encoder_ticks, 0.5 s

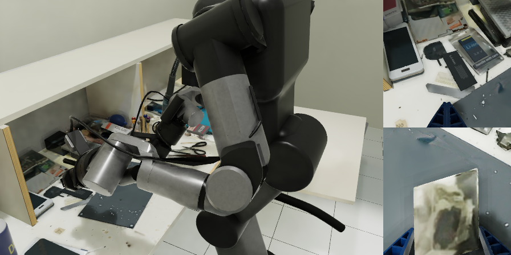R joints -27 -22 61 -90 -13 47 -70, 323 59 17, 37 44 -82, 76 -64 0, 65. L joints 23 22 13 -121 -124 -46 -56, 342 304 147, 76 -24 -60, -28 -96 3, 0. Camera -274 761 702, 44 -76 -48, -86 -50 2
1736,1795,2740,1025,1899,2579,1255,65,2314,2297,2194,677,638,1522,1411,0

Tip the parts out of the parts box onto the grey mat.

1848,1767,2712,1056,2028,2324,1271,65,2314,2297,2194,677,638,1522,1411,0
